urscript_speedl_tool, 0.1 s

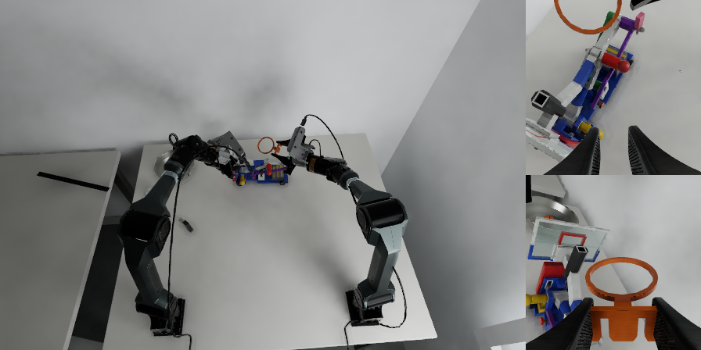R 51 810 665, -78 30 55, 38 -47 80, 43. L -99 813 603, 53 78 34, 52 3 -86, 23. Camera 1029, 0 82 57, 100 1 0

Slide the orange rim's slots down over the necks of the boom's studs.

speedl(in_tool([0.029, -0.181, 0.016, 0.26, 0.14, 0.49]), a=5) # right
rq_move(255) # right
speedl(in_tool([0.004, 0.000, -0.002, 0.01, 0.03, -0.02]), a=5) # left
rq_move(196) # left
